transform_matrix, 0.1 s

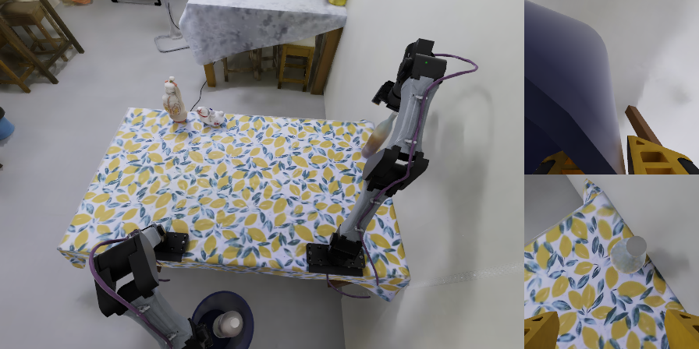R 427 -445 308, 43 -26 -86, -54 -84 -2, 66. L -282 139 -51, -11 20 -97, -44 87 23, 11. Camera -191 -48 842, 51 2 -86, 7 -100 2
right matrix: 0.721 -0.540 0.434 0.427 -0.476 -0.842 -0.256 -0.445 0.504 -0.022 -0.864 0.308; gripper: 0.066
left matrix: -0.889 -0.444 -0.112 -0.282 -0.458 0.866 0.199 0.139 0.009 0.228 -0.974 -0.051; gripper: 0.011

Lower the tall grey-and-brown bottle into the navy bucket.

right matrix: 0.621 -0.645 0.446 0.442 -0.521 -0.765 -0.380 -0.479 0.586 0.003 -0.810 0.306
left matrix: -0.889 -0.457 -0.034 -0.269 -0.458 0.885 0.087 0.121 -0.010 0.093 -0.996 -0.054; gripper: 0.000
